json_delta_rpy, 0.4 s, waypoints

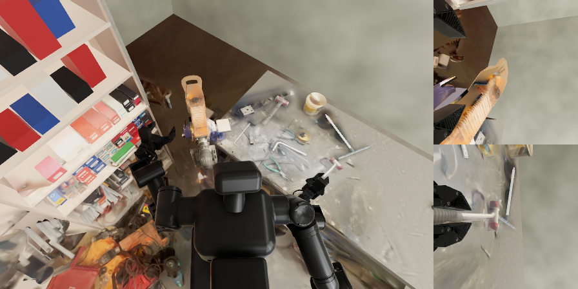R 238 -512 63, 60 -71 -36, -76 -65 0, 20. L 480 322 220, 92 -29 -28, -30 -96 1, 103. Camera -158 48 1218, 46 1 -89, 0 -100 -1

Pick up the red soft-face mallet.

{"right": {"position": {"x": -54.5, "y": -134.4, "z": -0.3}, "rotation": {"roll": 0.7, "pitch": 0.5, "yaw": -5.2}, "grip": 0.00}}
